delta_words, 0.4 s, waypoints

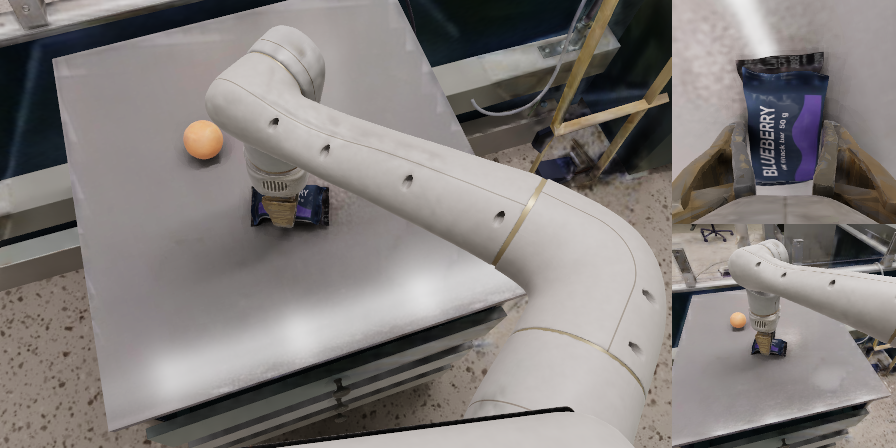R -73 719 354, 0 100 1, -9 1 -100, 59. Camera 740, -1 91 40, 100 1 0

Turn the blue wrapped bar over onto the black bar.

R down 1 open 3
